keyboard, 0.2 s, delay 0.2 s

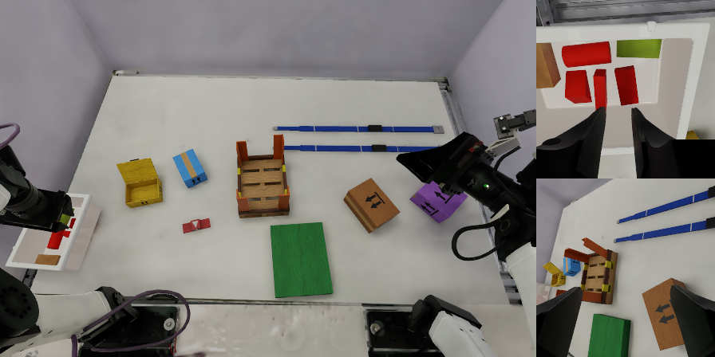R 295 490 286, -45 29 84, 74 65 17, 91. L -486 630 215, -37 93 7, 10 -4 99, 25. Camera 706, -1 89 45, 100 1 0

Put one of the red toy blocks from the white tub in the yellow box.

L> r1 x1
